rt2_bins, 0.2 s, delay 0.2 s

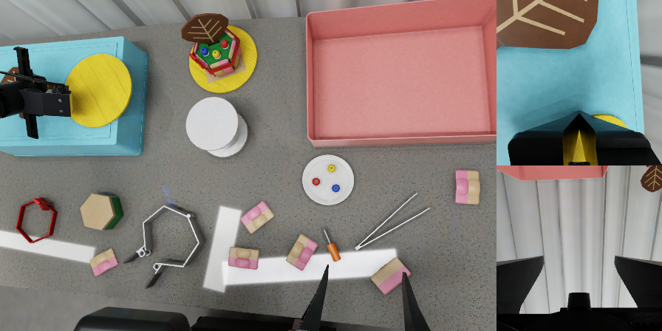R 248 -257 278, 100 -4 -9, 4 100 2, 84. L 567 333 110, 49 -12 -86, 83 -23 50, 0. Camera 322 -210 726, 13 21 -97, 3 -98 -21

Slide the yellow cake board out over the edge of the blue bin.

0 128 128 128 128 128 128 0 128 128 128 128 128 128 255
